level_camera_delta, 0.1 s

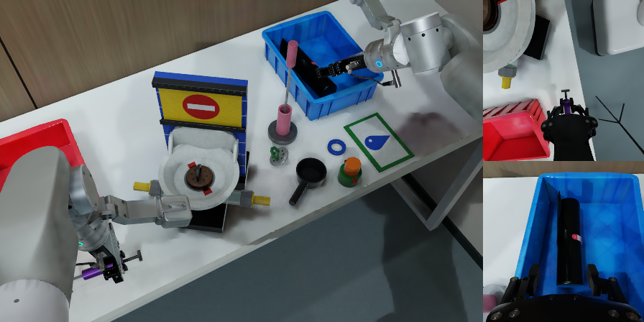R 192 721 725, -39 74 55, 86 7 51, 53. L -200 771 324, 8 99 10, 30 7 -95, 16. Camera 830, 0 83 56, 100 0 0

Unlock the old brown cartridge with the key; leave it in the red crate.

R522454469506497503501 L513456524523483481484
